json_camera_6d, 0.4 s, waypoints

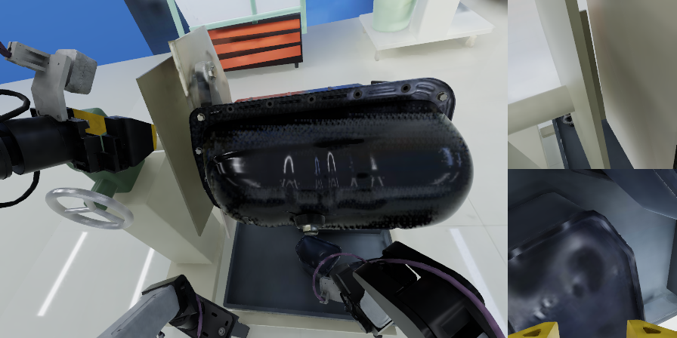R 311 367 741, 23 16 96, 0 -99 16, 29. L -191 -61 347, 44 -31 84, 90 21 -40, 94. Camera 1031, -20 -61 -76
{"right": {"position": [0.311, 0.367, 0.741], "rotation": [-0.972, 0.039, 0.230, -0.002, -0.987, 0.160], "gripper": 0.029}, "left": {"position": [-0.191, -0.061, 0.347], "rotation": [0.050, -0.928, -0.368, 0.895, 0.206, -0.395], "gripper": 0.094}}

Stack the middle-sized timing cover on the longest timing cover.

{"right": {"position": [0.172, 0.321, 0.755], "rotation": [-0.827, -0.433, 0.358, 0.445, -0.894, -0.052], "gripper": 0.028}, "left": {"position": [-0.191, -0.062, 0.347], "rotation": [0.051, -0.928, -0.369, 0.895, 0.206, -0.396], "gripper": 0.094}}
